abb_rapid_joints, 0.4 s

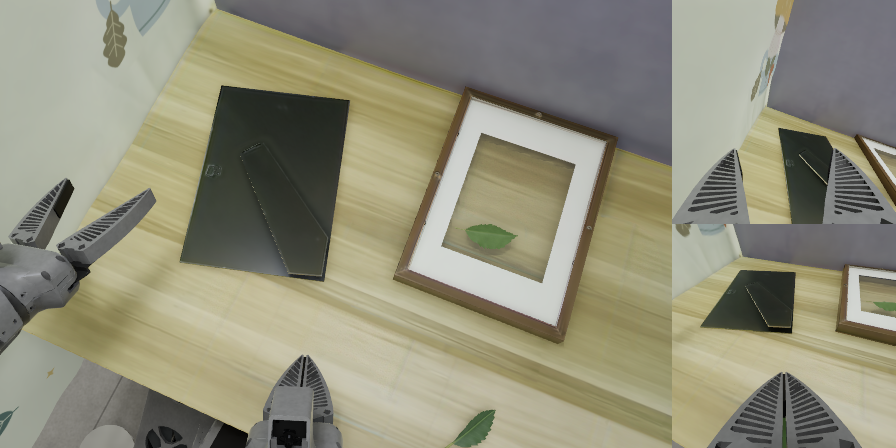R joints -129 -9 -37 -166 -33 -64 6, 268 -40 56, 66 26 -71, 36 -93 0, 0. L joints 141 -17 -10 -166 -18 32 -10, 352 261 156, 92 0 -39, 13 -94 32, 119. Camera 190 -117 831, 33 14 -93, 40 -92 0
T_ROB_R: MoveAbsJ [-128.5,-8.8,-37.3,-166.1,-32.8,-63.9,5.6], vmax, fine, tool0;
T_ROB_R: g_MoveTo 0.0;
T_ROB_L: MoveAbsJ [140.7,-16.8,-9.7,-166.3,-17.7,31.6,-10.2], vmax, fine, tool0;
T_ROB_L: g_MoveTo 118.6;

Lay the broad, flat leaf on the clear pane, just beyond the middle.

T_ROB_R: MoveAbsJ [-128.4,-8.4,-38.6,-167.1,-35.7,-64.8,7.4], vmax, fine, tool0;
